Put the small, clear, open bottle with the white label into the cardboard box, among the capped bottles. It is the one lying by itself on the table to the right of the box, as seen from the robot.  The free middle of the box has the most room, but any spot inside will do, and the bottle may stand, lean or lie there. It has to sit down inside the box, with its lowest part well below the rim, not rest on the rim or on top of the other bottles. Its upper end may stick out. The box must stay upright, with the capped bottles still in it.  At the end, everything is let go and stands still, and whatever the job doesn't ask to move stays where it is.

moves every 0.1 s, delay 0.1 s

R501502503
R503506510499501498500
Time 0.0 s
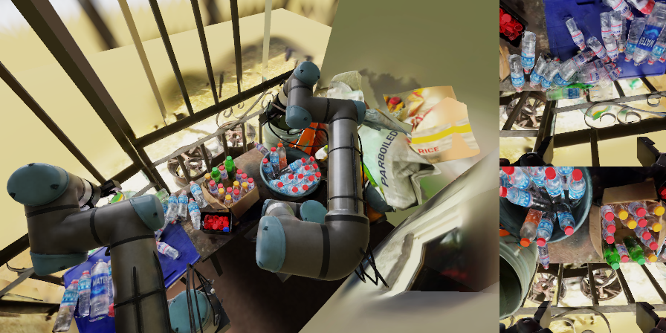C551 R524649436470588536421498439087 L387646336470587538421500439087

R506514523497501496500
R510525537495502493500
R512537553493503490500
R512550567492503487500
R510564579491504484500
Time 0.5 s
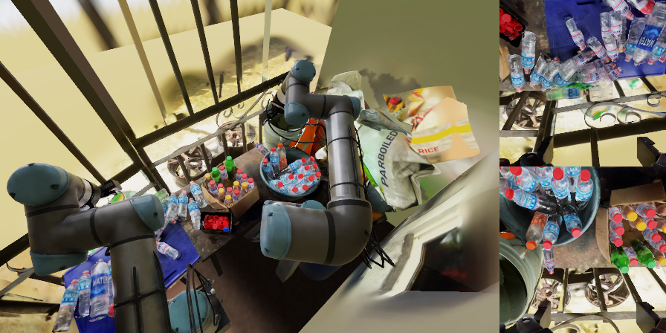C551 R526655444475591533420500440087 L387646336470587538421500439087

R506579587491504481500
R500593593492505478500
R498576572494504483500
R492586571496504481500
R486597570497504480500
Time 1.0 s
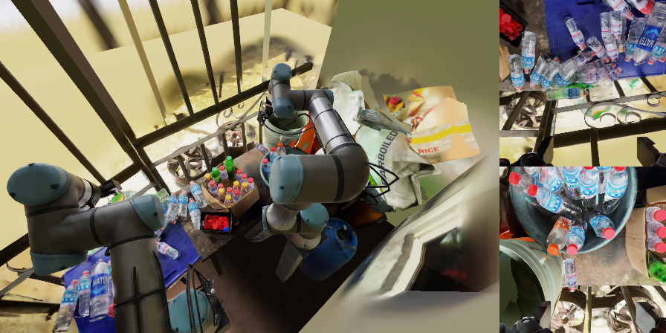C551 R527677468494596526418510443087 L387646336470587538421500439087

R479613571498504477500
R482592555499503482500
R477601550500502481500
R473607544501502480500
R469618539503502479500
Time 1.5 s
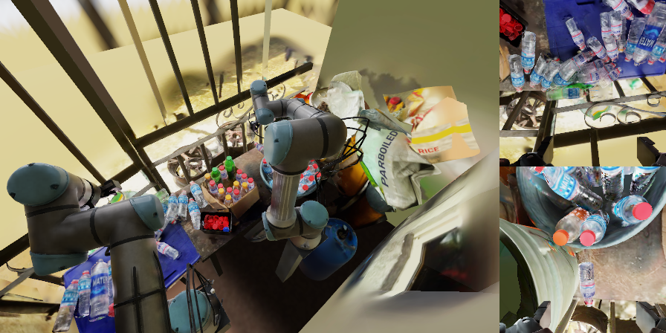C551 R523707487514596523420525446087 L387646336470587538421500439087

R475594528502501483500
R474596522504501483500
R474593515504501484500
R474594510505500484500
R476588505505500485500
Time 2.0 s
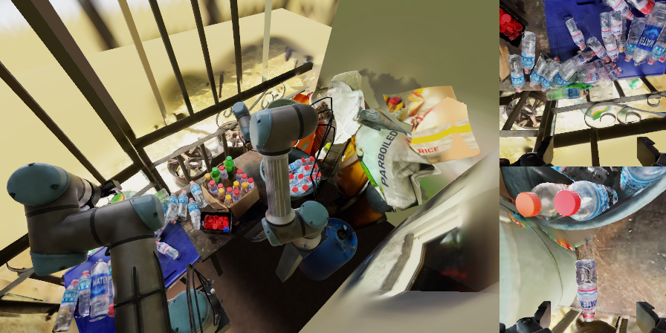C551 R514737496533591526426541448087 L387646336470587538421500439087

R480575501505500487500
R485556499504500490500
R490537498503500494500
R494521499502500496500
R497511499
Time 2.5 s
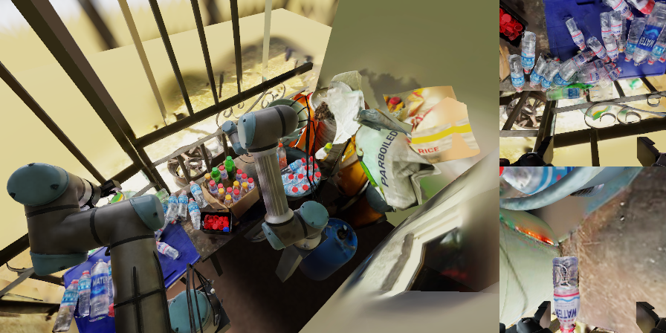C551 R509758497543585529431552450087 L387646336470587538421500439087

R498505500
R499503500
hold
hold
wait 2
R502503505500500500474
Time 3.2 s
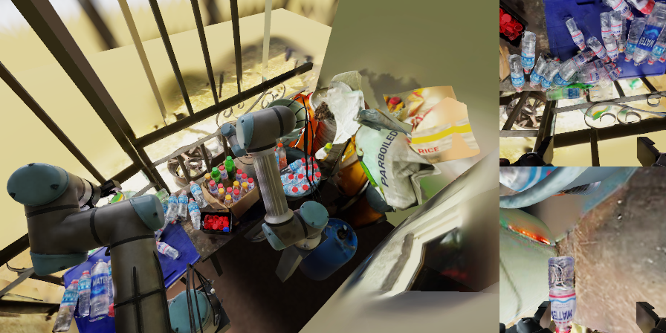C551 R508760496545584530432554450087 L387646336470587538421500439087

R505505510501499499474
R506506512501499499474
R509507515
R510508517501499499484
R510508516
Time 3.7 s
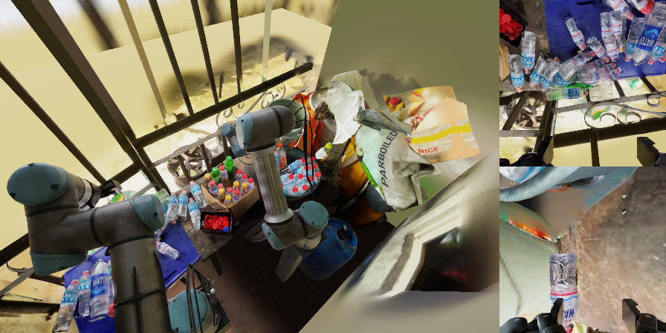C551 R509761499545584531433555450062 L387646336470587538421500439087

R510509517
R511509517
R510508516501500499500
R510509517
R511509517
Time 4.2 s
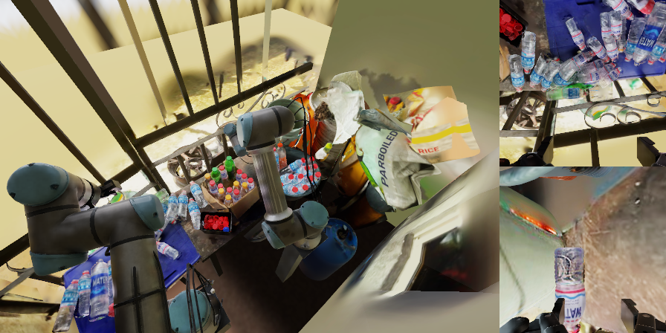C551 R512764504545583532433555450062 L387646336470587538421500439087

R510508516501499499500
R511509516
R511509517501499498500
R510508516
R510508516
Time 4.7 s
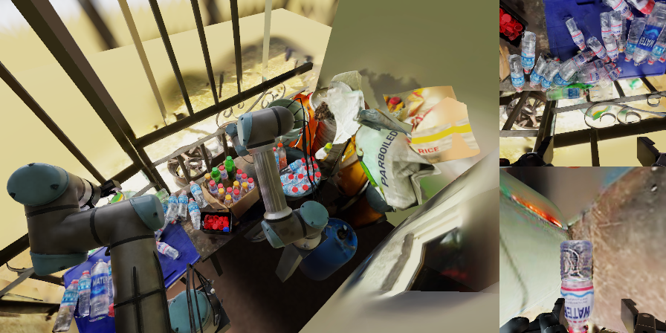C551 R515766509546582533435557450062 L387646336470587538421500439087

R510508516
R510508516501499499500
R508506512
R507506511
R507506510
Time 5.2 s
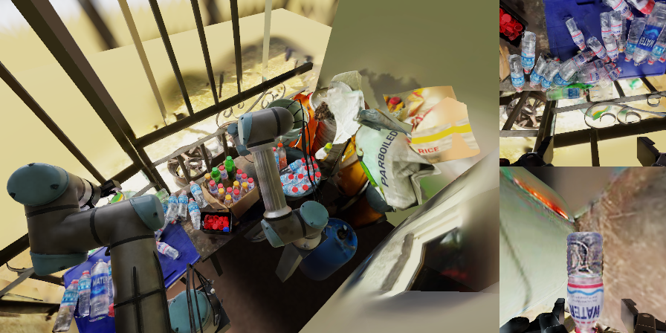C551 R517769513547581534436558450062 L387646336470587538421500439087

R507506510
R507506510
R507507509500500499500
R506507508
R506507507
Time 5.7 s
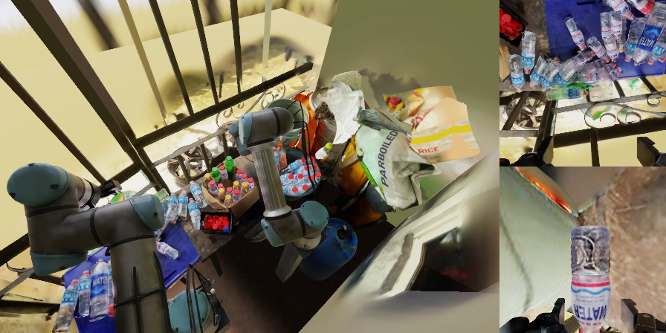C551 R519771516547581535436558450062 L387646336470587538421500439087

R505506507
R505505506
R504505505
R504505504500500499500
R504505504
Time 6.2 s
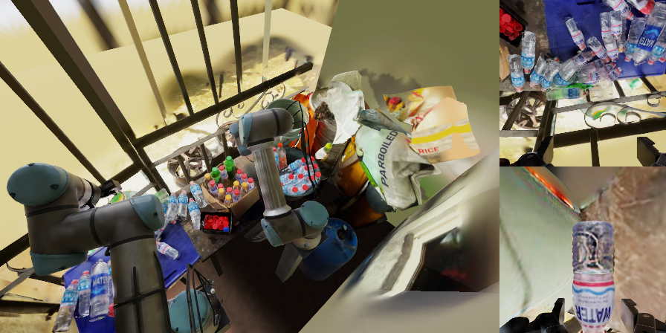C551 R520772518548581535436559450062 L387646336470587538421500439087

R504504503
R503504503
R503504503
R503504502
R503503502
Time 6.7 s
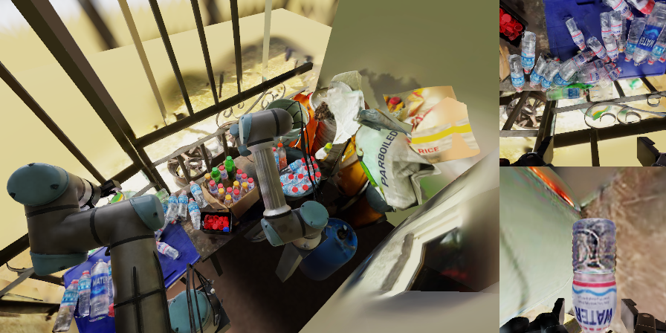C551 R521774519548580535437559450062 L387646336470587538421500439087

R503503502
R503502502
R503503502
R503502502
R503503502
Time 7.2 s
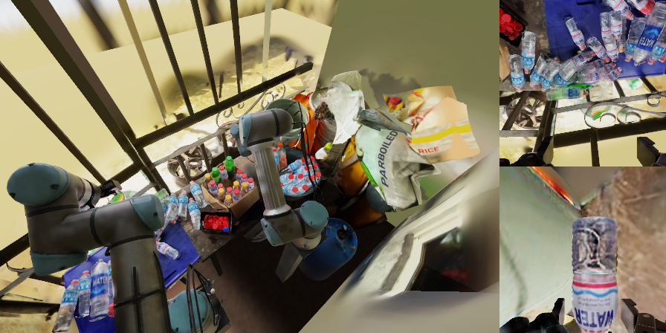C551 R521775519548580535437559450062 L387646336470587538421500439087

R502503502
R502503502
R502503502
R502502502500500499460
R502501501500500499460
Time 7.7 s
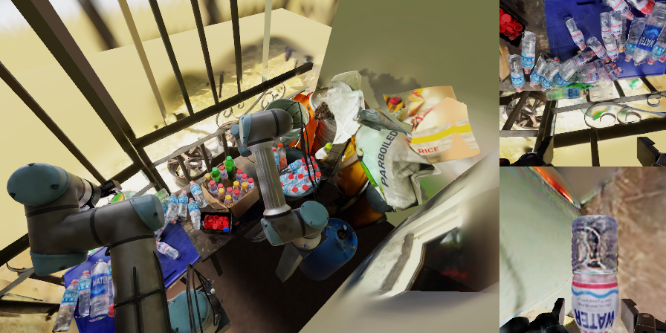C551 R521775520548580535437559450062 L387646336470587538421500439087

R502501501500500499460
hold
R501500500500500500460
R501500500500500500460
R501500500500500500460
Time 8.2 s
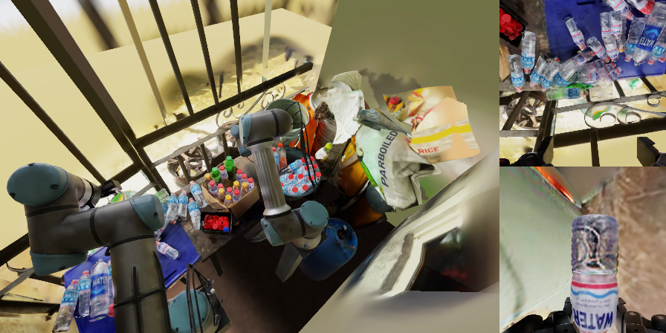C551 R522776520549580535437560450043 L387646336470587538421500439087

R501500500500500500460
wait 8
R497497496
R493494492499499501490
R491492489
R488490486498497502490
R486489485498496502490
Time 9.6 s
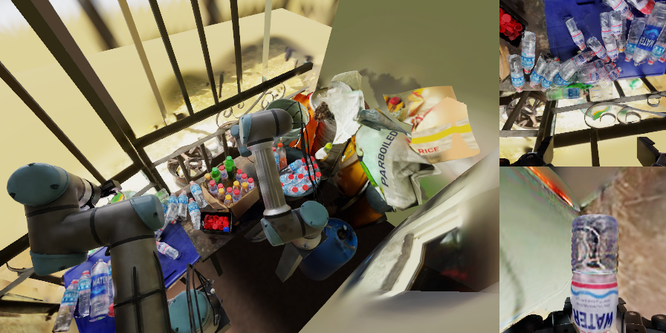C551 R522775518548580534437559449043 L387646336470587538421500439087

R487490485498496502490
R487491483496493503490
R487493481495490505490
R488494479493487506490
R488497478492484508490
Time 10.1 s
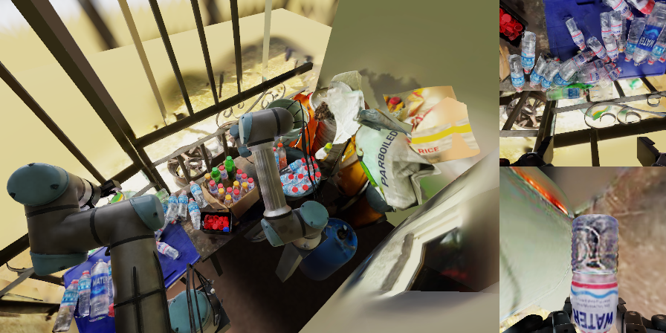C551 R518773513544583534439556444043 L387646336470587538421500439087

R490498478491482509490
R492499480491482509490
R493500481491482509490
R494500483492483508490
R494501484492484508490
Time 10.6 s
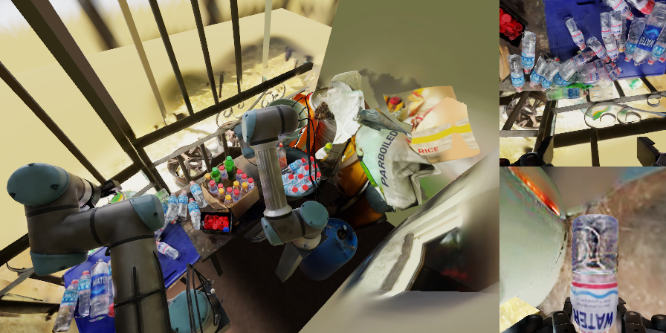C551 R516773507531589532446545429043 L387646336470587538421500439087

R495501486493486506490
R495500487494487506490
R496500488494488506490
R496500489495489505490
R496500490495490505490
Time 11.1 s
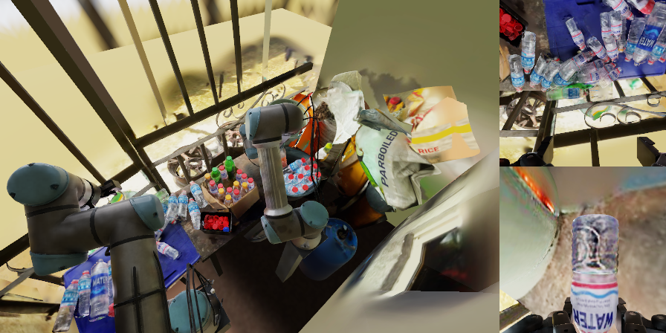C551 R515773502520594529454535418043 L387646336470587538421500439087

R496500491495491505490
R496500492496492504490
R497500493496493503490
R497501494497494503490
R497501495498495502490
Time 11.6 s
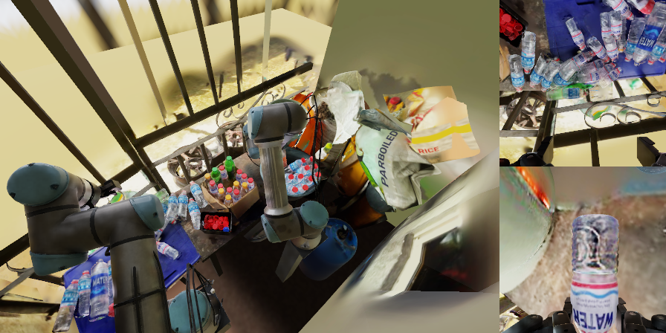C551 R514774499513596526461529413043 L387646336470587538421500439087

R497501496498496502490
R498501496499497502490
R498501497499497502490
R498501497
R498501497
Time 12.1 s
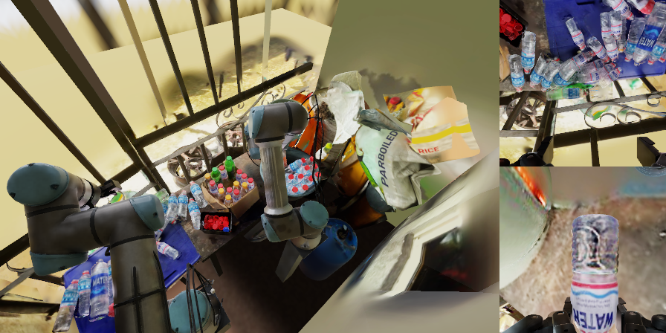C551 R513775498510597524464526410043 L387646336470587538421500439087

R498500498499498501490
R498501498
R498501498
R498501498
R498502498
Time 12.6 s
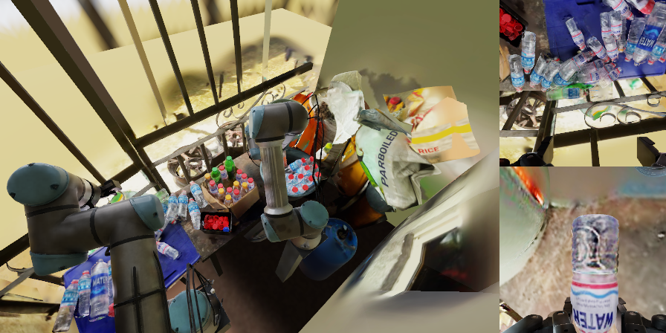C551 R513775497509597523465525410043 L387646336470587538421500439087

R498502497
R498503497500499501490
R498503497500499501514
R498502498500499500513
R498502499500499500513
R498502499499499500513
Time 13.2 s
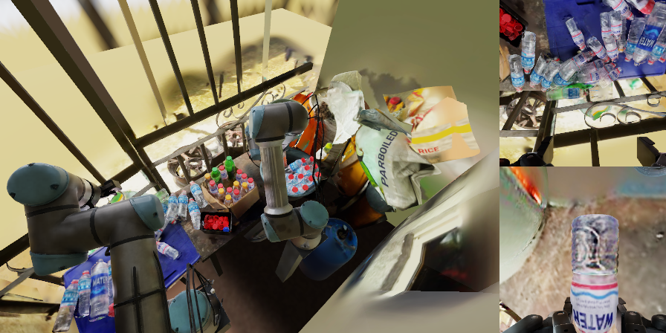C551 R513776496509597524466525410043 L387646336470587538421500439087

R498502499499500500513
hold
hold
R498499501
R498499500
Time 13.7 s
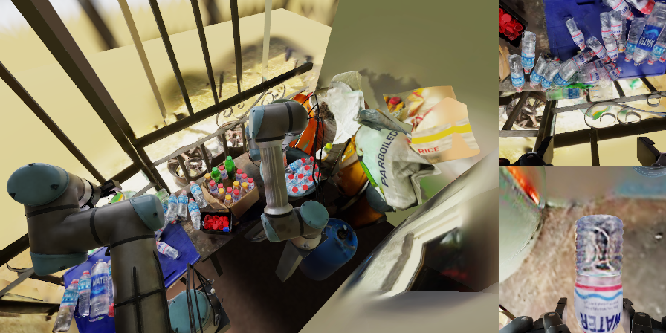C551 R513776496509597523466524409056 L387646336470587538421500439087

R498499500
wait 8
R498500502499501498500
R495500502498501495500
R494501502497502493500
R493502502496503492500
R493502501496503492500
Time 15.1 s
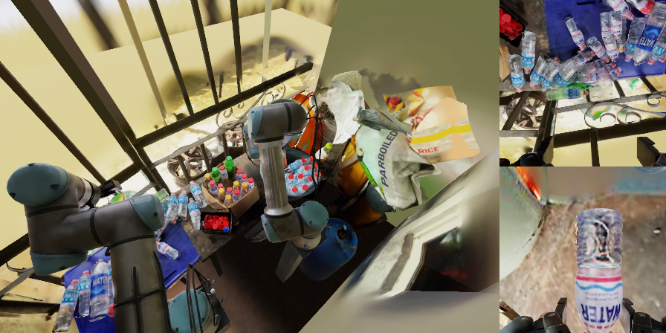C551 R511776497512597522466524409056 L387646336470587538421500439087

R494502501497502494500
R495502501497502494500
R495502500497502494500
R495502500497502494500
R495503500497502495500
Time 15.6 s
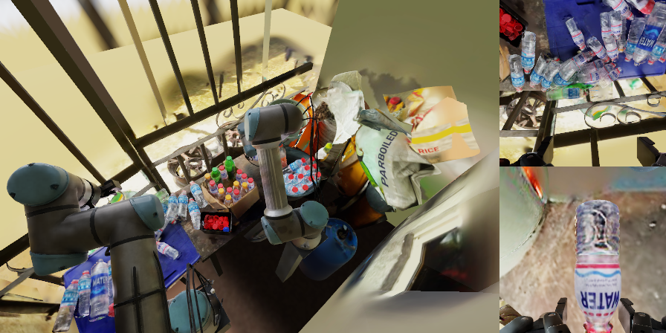C551 R509776497519597518465524409056 L387646336470587538421500439087

R496503500497502495500
R496503500497502496500
R497502500498501496500
R497502500498501496500
R497502500498501496500
